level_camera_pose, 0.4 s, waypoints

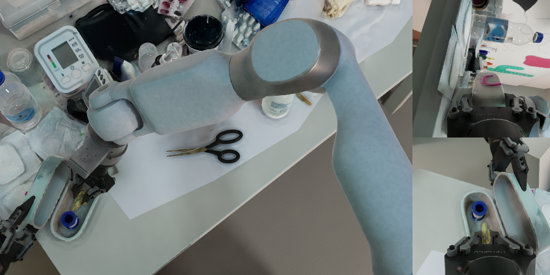R -253 1238 250, -38 87 -31, -79 -13 60, 16. L -322 1190 230, 54 -3 84, -16 -98 6, 62. Camera 1262, 0 96 29, 100 0 0
R437810312462587469421487560016 L420798307554497584484402506062

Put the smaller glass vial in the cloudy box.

R437803313462587469420486559016 L420798307554497584484402506021
